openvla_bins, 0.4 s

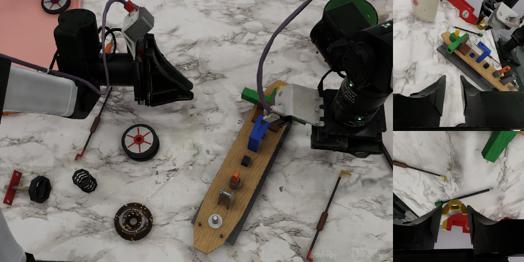R 264 11 637, 7 41 91, 10 -91 40, 47. L -18 -79 694, 100 -1 6, 5 62 -78, 25. Camera 697, -5 -41 -91

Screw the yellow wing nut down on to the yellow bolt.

72 77 135 125 96 60 104 128 128 128 128 128 128 72
